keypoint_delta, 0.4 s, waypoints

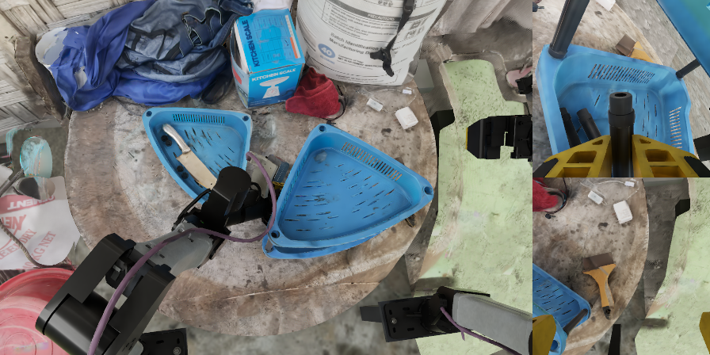R 424 530 265, -3 89 46, 100 0 8, 94. L 107 743 222, 87 37 34, 50 -59 -63, 12. Camera 832, 6 94 33, 100 -7 0

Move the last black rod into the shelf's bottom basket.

R500500500 L500502500505495491489513509
